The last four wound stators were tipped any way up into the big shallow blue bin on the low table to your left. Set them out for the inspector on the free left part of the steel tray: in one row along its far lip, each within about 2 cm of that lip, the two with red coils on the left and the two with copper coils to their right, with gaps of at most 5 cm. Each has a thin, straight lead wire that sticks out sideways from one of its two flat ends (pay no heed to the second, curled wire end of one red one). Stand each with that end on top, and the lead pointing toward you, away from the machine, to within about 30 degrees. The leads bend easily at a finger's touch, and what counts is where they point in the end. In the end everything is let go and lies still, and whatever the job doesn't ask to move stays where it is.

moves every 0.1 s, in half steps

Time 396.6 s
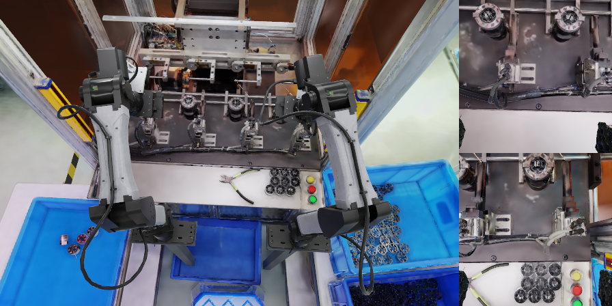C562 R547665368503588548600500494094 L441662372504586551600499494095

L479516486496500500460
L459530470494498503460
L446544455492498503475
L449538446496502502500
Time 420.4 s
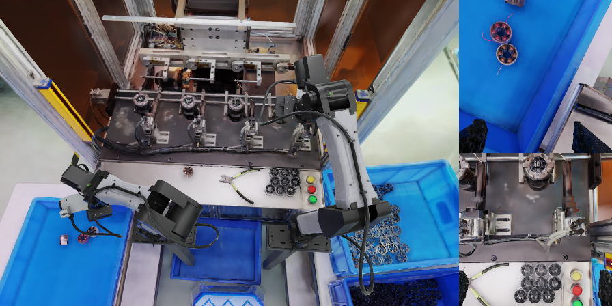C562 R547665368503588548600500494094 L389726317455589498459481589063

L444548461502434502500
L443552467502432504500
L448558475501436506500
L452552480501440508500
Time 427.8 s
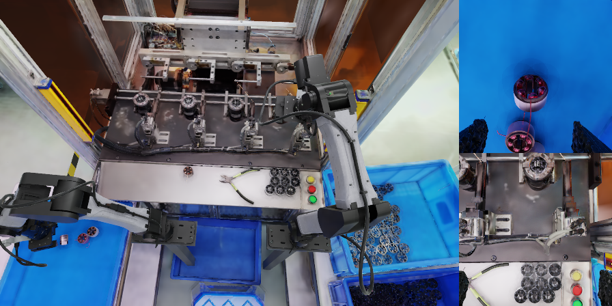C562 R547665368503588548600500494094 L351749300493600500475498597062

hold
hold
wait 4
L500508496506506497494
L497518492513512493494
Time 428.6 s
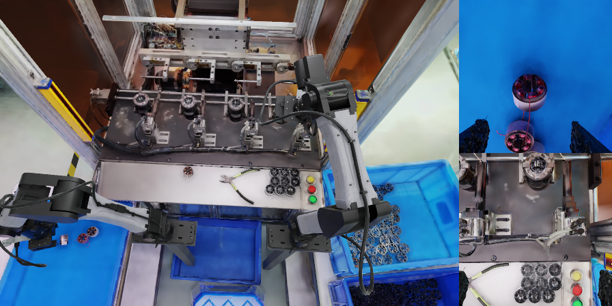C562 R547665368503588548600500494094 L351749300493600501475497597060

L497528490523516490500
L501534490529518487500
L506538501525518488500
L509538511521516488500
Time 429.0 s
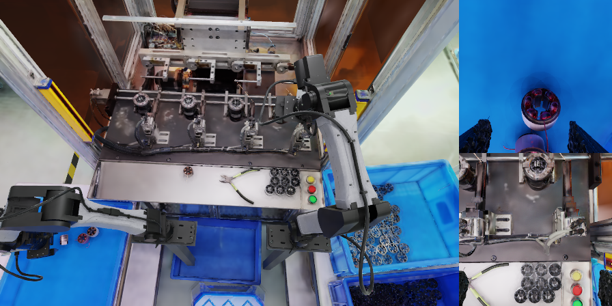C562 R547665368503588548600500494094 L350755296499599513481488597057

L510534519515514489500
L510528517511510491500
L509522515507506493500
L509518513505504493500
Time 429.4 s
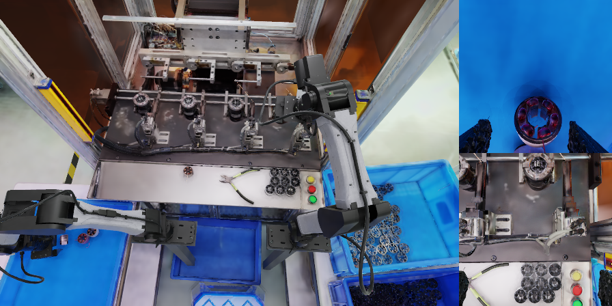C562 R547665368503588548600500494094 L350760297504599517484484597057

L507518513505504493500
L507518513505504493500
L509518513505504493500
L511516513503504494500
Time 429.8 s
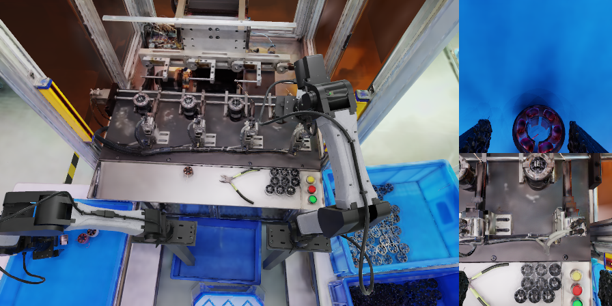C562 R547665368503588548600500494094 L350763298506598518484484597057

L509510511504502496500
L507504511
L507502509
L507502509
L507502509
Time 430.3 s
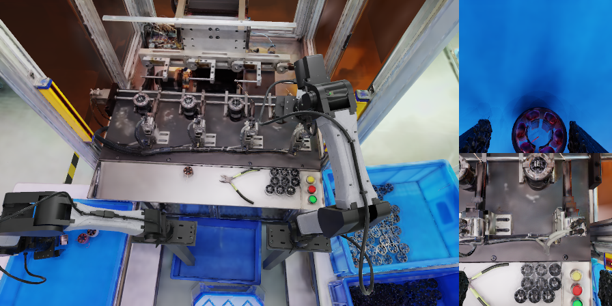C562 R547665368503588548600500494094 L351763298507598518484483597057

L507502507
L507502505
L507502505
L506502503
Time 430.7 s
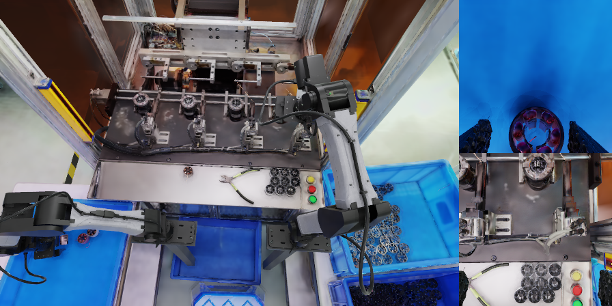C562 R547665368503588548600500494094 L351763298507598519484482597057

L506502503
L506502501
L504502502
L504502502
L504502502
L504502502
hold
L502502502
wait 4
L502502500500500500468
L502502500500500500468
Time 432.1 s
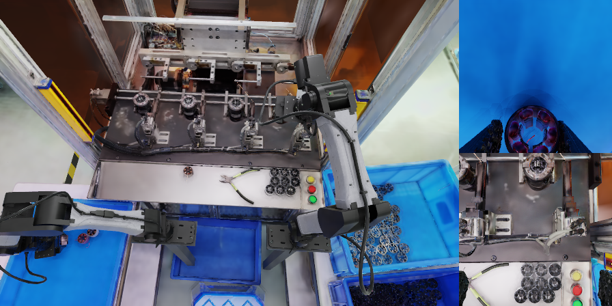C562 R547665368503588548600500494094 L351763299508598519484482597041

L502500500500500500484
L502500498500500500490
L500500498500500500490
L502500498500500500490
L500470500501502506490
L500440500499504512490
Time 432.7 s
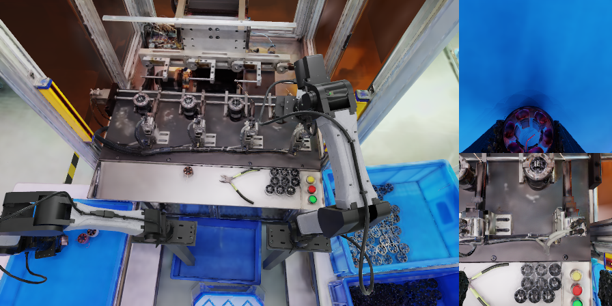C562 R547665368503588548600500494094 L352763299509598519485482597036

L509400505504514522490
L505358510509524535490
L503340516514532545490
L510346521518538547490
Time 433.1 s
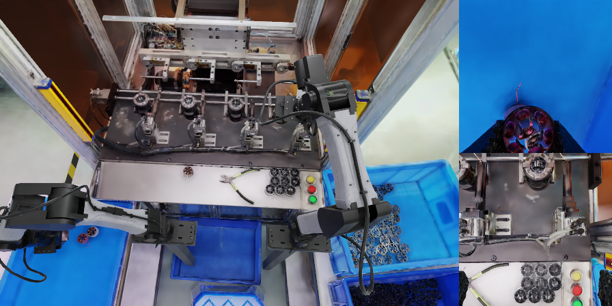C562 R547665368503588548600500494094 L358749302501597523499477597036

L531374533522544540490
L548394538523546534490
L556404545523546534490
L557404549524544538490
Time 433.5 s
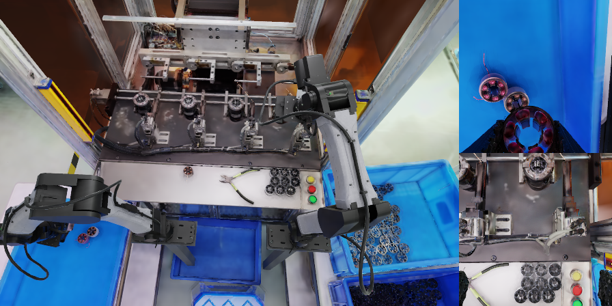C562 R547665368503588548600500494094 L368736308495594533523469592036

L551410554522542540490
L547416558522540538490
L535430549519534534490
L535436557519534532490
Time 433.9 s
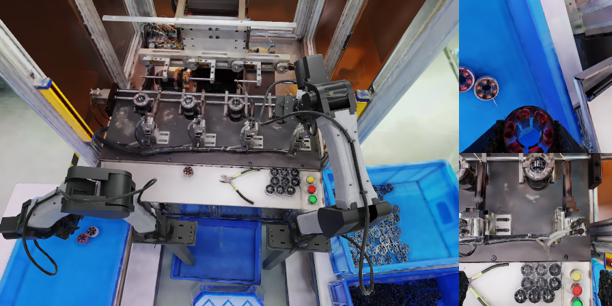C562 R547665368503588548600500494094 L378728314490590542543465583036

L540438561519534532490
L537440557517530533490
L541438559519530532490
L544440560519532534490
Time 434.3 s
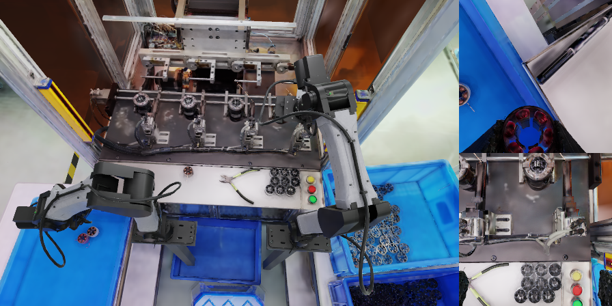C562 R547665368503588548600500494094 L387723322489586550559466573036

L541444559519530530490
L544446560521530530490
L546448562523532532490
L543452556521528530490
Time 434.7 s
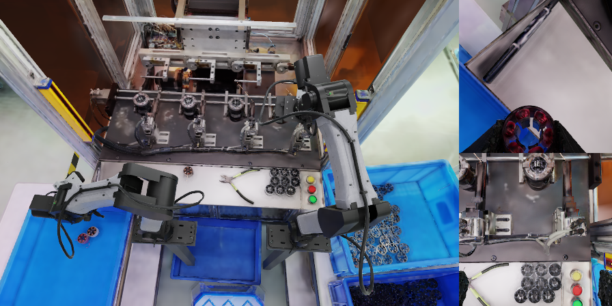C562 R547665368503588548600500494094 L396720330489582557573468560036

L545452558523530530490
L548452560523532532490
L541456553523528528490
L543456554525532530490
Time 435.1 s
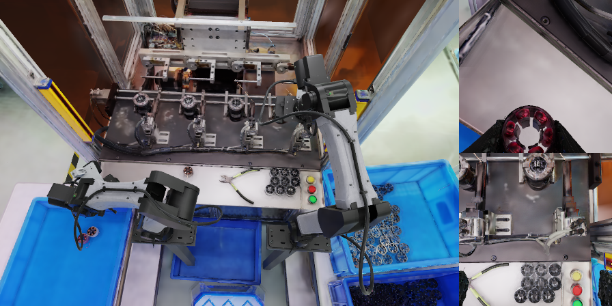C562 R547665368503588548600500494094 L406717337492577564584471546036

L545458556527534532490
L537462549525528528490
L539462551527532530490
L537462555529534534490
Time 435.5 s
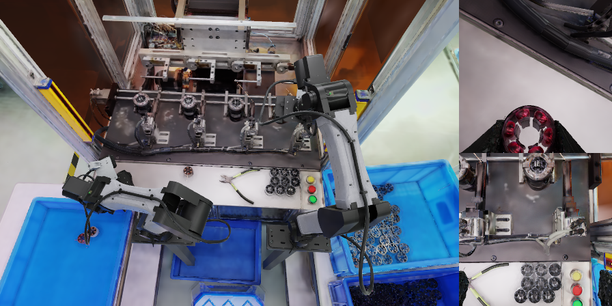C562 R547665368503588548600500494094 L416717343499572569592473530036

L546470562533542537490
L544472564536544539490
L532478563538544541490
L526484564540544543490
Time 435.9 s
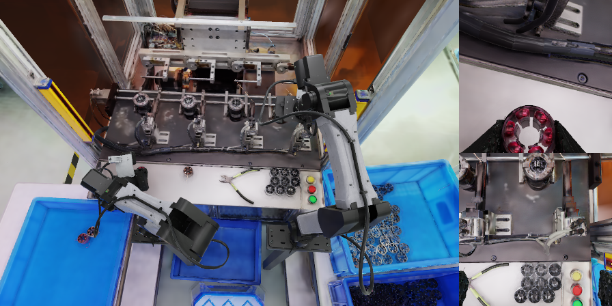C562 R547665368503588548600500494094 L428721349510567574598479506036

L522498564540544545490
L516502563540544547490
L499486554538532541490
L486484549535522533490
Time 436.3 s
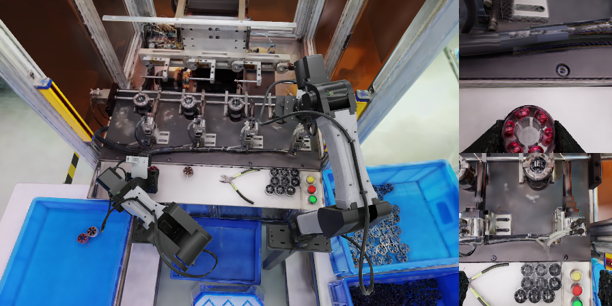C562 R547665368503588548600500494094 L434729353519563576598489485036

L480484544531516527490
L485492539528516524490
L485488537526514522490
L481476538528510522490
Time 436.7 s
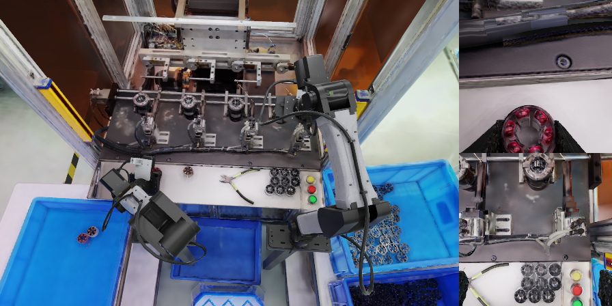C562 R547665368503588548600500494094 L436734354522562575597490479036

L479470536526508520490
L481476530522506516490
L482480528519504512490
L484484526517504513490
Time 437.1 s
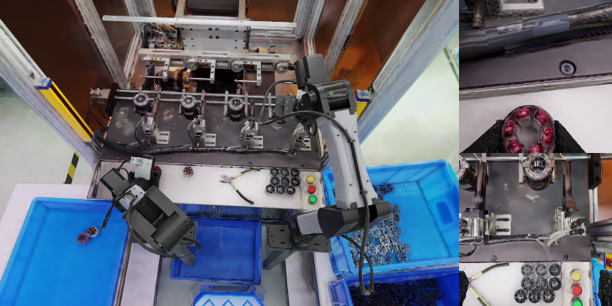C562 R547665368503588548600500494094 L435734356522559577597493477036

L486490521515502511490
L487494517511502509490
L487494513509500509490
L487494509507500509490
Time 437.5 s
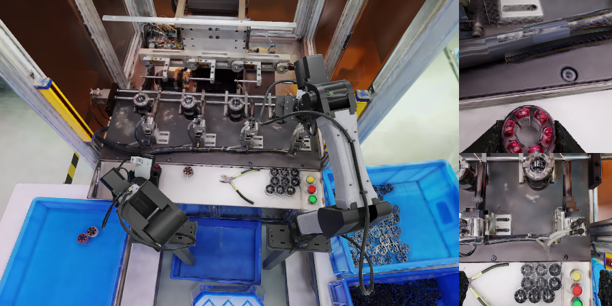C562 R547665368503588548600500494094 L435734357524557579597494475036

L489494507505498510490
L488496505503498508490
L488496505503498508490
L488496505503498508490
L488496505503498508490
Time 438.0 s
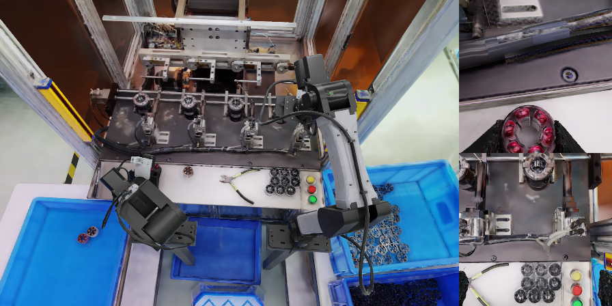C562 R547665368503588548600500494094 L435734357524557579597495475036

L488496505503498506490
L490496505503498506490
L490496505501498506490
L492496503
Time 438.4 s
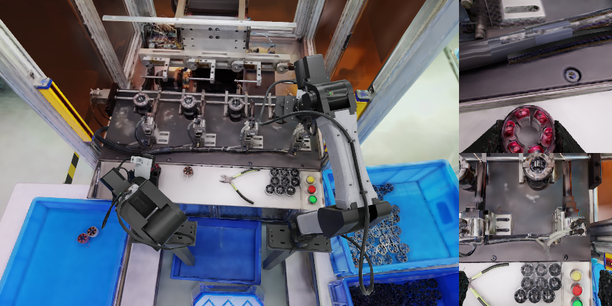C562 R547665368503588548600500494094 L434735357523557579597497475036

L494496503
L494496503
L496496502
L496496502
